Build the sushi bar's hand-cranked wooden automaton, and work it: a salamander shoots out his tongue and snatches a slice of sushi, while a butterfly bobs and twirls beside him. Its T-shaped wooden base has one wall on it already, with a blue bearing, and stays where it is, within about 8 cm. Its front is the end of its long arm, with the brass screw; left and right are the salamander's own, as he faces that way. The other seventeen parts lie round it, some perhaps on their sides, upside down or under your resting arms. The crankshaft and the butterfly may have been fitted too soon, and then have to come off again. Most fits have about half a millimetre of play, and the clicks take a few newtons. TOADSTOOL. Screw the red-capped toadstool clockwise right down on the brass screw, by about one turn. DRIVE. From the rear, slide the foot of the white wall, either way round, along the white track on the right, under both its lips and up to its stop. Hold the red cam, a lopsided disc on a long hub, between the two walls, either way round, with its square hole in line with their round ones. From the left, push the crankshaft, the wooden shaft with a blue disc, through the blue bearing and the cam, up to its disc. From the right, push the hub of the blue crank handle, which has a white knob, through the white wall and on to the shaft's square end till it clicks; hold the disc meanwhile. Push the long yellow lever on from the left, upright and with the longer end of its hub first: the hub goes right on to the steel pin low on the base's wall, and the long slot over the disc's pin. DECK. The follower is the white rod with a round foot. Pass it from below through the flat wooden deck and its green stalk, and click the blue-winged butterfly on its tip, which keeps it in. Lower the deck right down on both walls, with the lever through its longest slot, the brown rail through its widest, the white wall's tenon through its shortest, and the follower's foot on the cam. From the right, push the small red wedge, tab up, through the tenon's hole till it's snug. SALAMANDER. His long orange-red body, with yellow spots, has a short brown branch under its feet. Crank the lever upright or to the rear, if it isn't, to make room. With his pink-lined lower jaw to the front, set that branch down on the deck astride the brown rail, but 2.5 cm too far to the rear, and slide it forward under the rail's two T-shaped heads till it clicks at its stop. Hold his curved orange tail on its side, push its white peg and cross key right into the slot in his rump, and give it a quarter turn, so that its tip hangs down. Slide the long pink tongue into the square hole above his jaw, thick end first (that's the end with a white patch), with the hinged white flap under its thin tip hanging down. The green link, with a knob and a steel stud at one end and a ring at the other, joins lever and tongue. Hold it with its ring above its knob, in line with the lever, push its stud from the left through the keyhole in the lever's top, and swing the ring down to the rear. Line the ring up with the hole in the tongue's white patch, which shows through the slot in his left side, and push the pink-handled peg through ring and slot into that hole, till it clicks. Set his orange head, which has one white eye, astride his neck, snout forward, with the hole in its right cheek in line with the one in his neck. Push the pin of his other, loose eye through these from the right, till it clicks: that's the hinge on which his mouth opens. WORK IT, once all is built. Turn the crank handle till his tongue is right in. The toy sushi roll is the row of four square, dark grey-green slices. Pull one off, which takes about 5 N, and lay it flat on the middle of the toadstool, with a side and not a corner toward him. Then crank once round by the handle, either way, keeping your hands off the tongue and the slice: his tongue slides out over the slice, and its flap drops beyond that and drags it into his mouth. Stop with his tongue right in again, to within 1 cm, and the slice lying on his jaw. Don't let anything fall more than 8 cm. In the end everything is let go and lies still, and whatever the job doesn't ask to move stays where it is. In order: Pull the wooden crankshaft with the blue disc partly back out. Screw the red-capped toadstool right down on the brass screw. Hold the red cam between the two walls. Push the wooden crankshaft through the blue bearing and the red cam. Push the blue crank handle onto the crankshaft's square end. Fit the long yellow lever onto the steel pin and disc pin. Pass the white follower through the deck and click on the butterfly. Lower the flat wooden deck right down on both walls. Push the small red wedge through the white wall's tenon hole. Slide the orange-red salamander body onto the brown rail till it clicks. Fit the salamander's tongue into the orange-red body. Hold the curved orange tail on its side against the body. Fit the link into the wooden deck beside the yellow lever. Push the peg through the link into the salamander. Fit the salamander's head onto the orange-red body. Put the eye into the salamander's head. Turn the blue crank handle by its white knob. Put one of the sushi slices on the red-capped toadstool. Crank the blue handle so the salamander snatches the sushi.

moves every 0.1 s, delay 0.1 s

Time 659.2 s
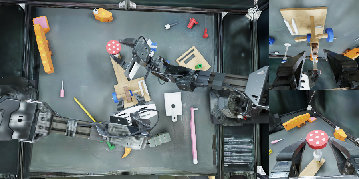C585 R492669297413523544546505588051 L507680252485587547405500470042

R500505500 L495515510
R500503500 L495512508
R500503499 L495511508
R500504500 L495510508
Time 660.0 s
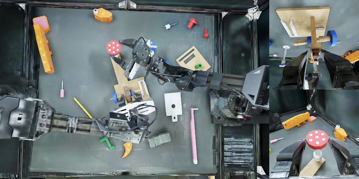C585 R492671297413523544546505588051 L506684254485587547405500470022

L497504505501500501479
L497504505501500501479
L497504505501499502479
L497506505
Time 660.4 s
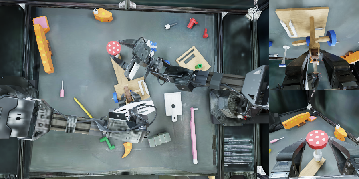C585 R492671297413523544546505588051 L506684254486587547405501470022

L498508505
L498508504
L498507504
L497507504
L497507504
L497507504
L498507504
L498507504
L498507505
L498506504
L498506504
L498506504
L498507504
L498507504
L498506504
L498506504
L498507504
L498506504
L498506504
L498506504
L498507503
L498507504
R500502500 L498507504
R500505500 L498506504
R500508500 L498507504
R501509499 L498507503
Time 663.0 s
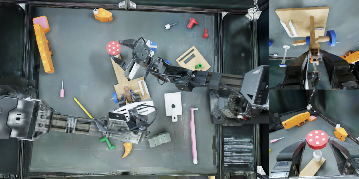C585 R492672297413522544546505588051 L506684254486587547405501470022

R501508499 L498506504
R501507499 L498507504
R501507499 L498506504
R501507499 L498507504
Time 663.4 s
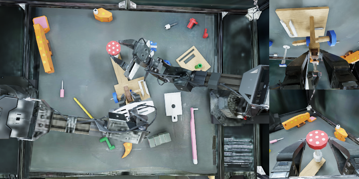C585 R492672297413521544546505588051 L506684254486587548405501470022

R501507499 L498507504
R501507499 L498506503
R501507499 L498506504
R501506499 L498506504
R501506499 L498507504
R501506499 L498506503
R501506499 L498506504
R501506499 L498507504
R501506499 L498506504
R501506499 L498506503
R501506499 L498506504
R501506499 L498506503
R501506499 L498506504
R501507499 L498506504
R501508499500499499490 L498506503
R501511499500499500490 L498506504
R501511500 L498506504
R502510499499499499514 L498506504
R503511499499499498513 L498507504
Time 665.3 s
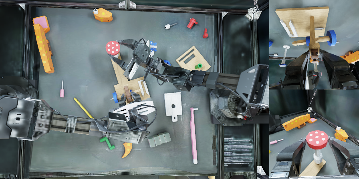C585 R491673297412518544545505589052 L506684254486587548405501470022

R503510499499499498511 L498506504
R501498502 L498507504
R500495502 L498507504
R500495502 L498507504
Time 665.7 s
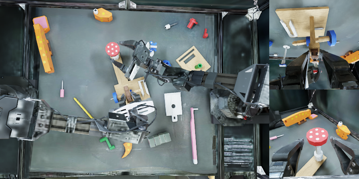C585 R492677296412522542544505590063 L506684254486587548405501470022

R500495502 L498506504
R507494498 L498507504
R513493495 L498506504
R515491494 L498506504
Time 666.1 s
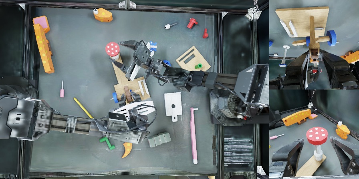C585 R494677295412522542544505590063 L506684254486587548405501470022

R509492495 L498506504
R507493495 L498506503
R508493495 L499506504
R508493494 L498506504
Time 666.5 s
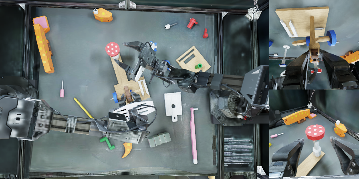C585 R498676294412522543545505589063 L506684254486587548405501470022

R507493494 L498506504
R506492494 L498507504
R506493493 L498506504
R505494494 L498507504
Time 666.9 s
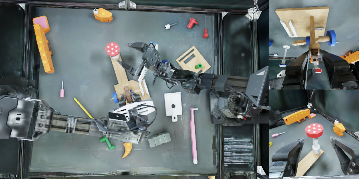C585 R500675293412522543545505589063 L506684254486587548405501470022

R502495495 L498507504
R500496496 L498507504
R500496497 L498506503
R500496496 L498506504
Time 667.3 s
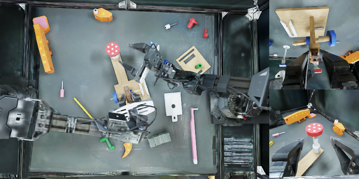C585 R501675293412522543545505589063 L506684254486587548405501470022

R499495497 L498507504
R499497497 L498506504
R500498499 L498506504
L498506504
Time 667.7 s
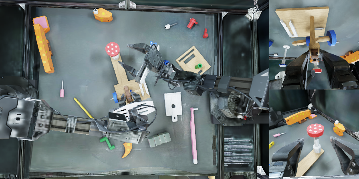C585 R501674292412521543545506589063 L506684254486587548405501470022

L498506504
L498506504
L498506504
L498506504
L498506504
R490501500504497494500 L498506504
R480504502509494488500 L498506504
R473503502511492485500 L498506504
R472506504511492484500 L498507504
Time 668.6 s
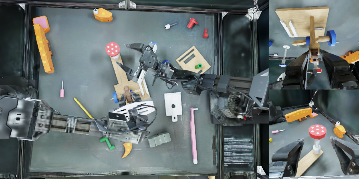C585 R496674292412527539539492592063 L506684254486587548405501470022

R474507503511491484500 L498506504
R475507503512490484500 L498506504
R477508503512490484500 L498507504
R477507503512489484500 L498506503
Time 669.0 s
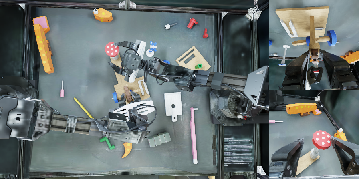C585 R488675292414538534523470593063 L506684255486587548405501470022

R479505503511489484500 L498506503
R481504504511489485500 L498506503
R483503505511489486500 L498507503
R484503507512489486500 L498506503
